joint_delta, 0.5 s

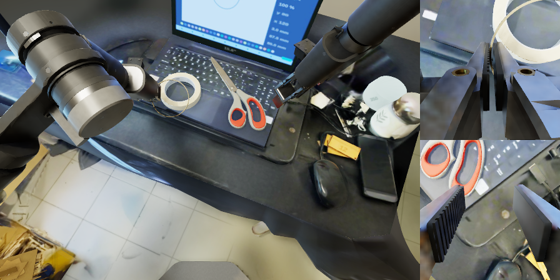R joints -10 71 9 -70 75 79 21, 590 -185 132, 21 12 -97, 50 -87 -1, 42. L joints -122 -102 140 -83 1 95 -48, 623 110 81, 43 -4 -90, -7 -100 1, 3. Camera 307 -27 546, 41 0 -91, 0 -100 0

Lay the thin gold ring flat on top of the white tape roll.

R500500500500500500500501 L406456466651414511370497
